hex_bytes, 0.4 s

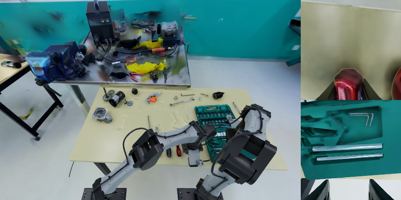R 403 699 332, 0 100 0, 100 0 0, 43. L 199 791 330, 3 100 8, -100 3 -6, 25. Camera 809, -2 74 68, 100 3 0

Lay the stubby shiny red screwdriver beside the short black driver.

8008008008008008008C57FD8067FF7FB805805FFF
